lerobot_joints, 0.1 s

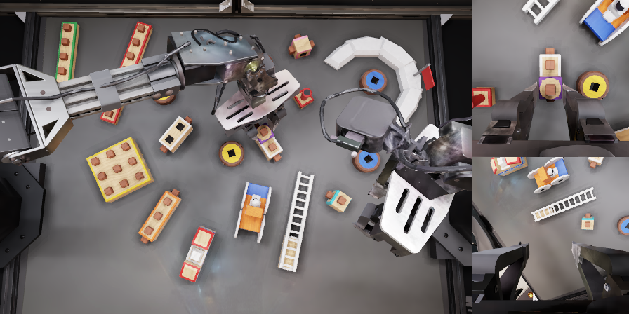R joints -10 -19 19 13 77 26, 1 -171 256, -20 28 -94, 76 -56 -33, 50. L joints 24 42 -24 -15 70 -97, 151 -53 47, -22 -13 -97, -53 85 1, 30. Camera 3 0 712, 14 0 -99, 0 -100 0
{"right_j1.pos": -10.3, "right_j2.pos": -18.9, "right_j3.pos": 19.3, "right_j4.pos": 13.1, "right_j5.pos": 77.2, "right_j6.pos": 25.7, "right_grip.pos": 88, "left_j1.pos": 23.5, "left_j2.pos": 42.1, "left_j3.pos": -23.6, "left_j4.pos": -14.7, "left_j5.pos": 69.9, "left_j6.pos": -96.6, "left_grip.pos": 54}

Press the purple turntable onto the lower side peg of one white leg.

{"right_j1.pos": -10.3, "right_j2.pos": -18.9, "right_j3.pos": 19.3, "right_j4.pos": 13.1, "right_j5.pos": 77.2, "right_j6.pos": 25.7, "right_grip.pos": 89, "left_j1.pos": 23.6, "left_j2.pos": 42.6, "left_j3.pos": -23.4, "left_j4.pos": -14.4, "left_j5.pos": 69.9, "left_j6.pos": -96.3, "left_grip.pos": 0}
